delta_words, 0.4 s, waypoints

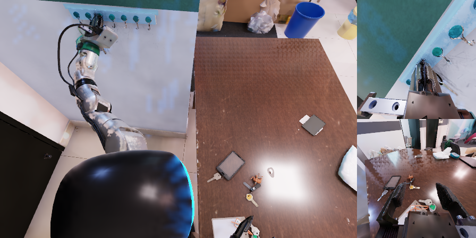R 239 600 -50, 66 14 73, 72 15 -68, 71. L -277 380 596, 16 -32 93, 55 81 19, 3. Camera 711, 0 89 46, 100 0 0

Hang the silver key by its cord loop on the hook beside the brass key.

R right 0 L right 3 down 13 near 1 tipaway 1 close 3
